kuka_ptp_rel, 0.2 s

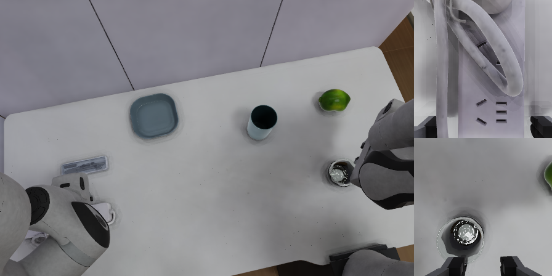R joints 6 -6 -18 -174 -9 168 -6, 293 -377 121, 0 0 -100, 74 -67 0, 32. L joints 10 27 -19 -164 -42 193 -11, 297 332 23, 0 1 -100, 100 0 0, 77. Camera 187 39 835, 30 -6 -95, -21 -98 0

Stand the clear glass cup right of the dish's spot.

R: GRIP(31.9)
L: PTP_REL {A1 0.08, A2 -0.04, A3 -0.08, A4 -0.01, A5 -0.23, A6 -0.01, A7 0.22}
L: GRIP(76.3)
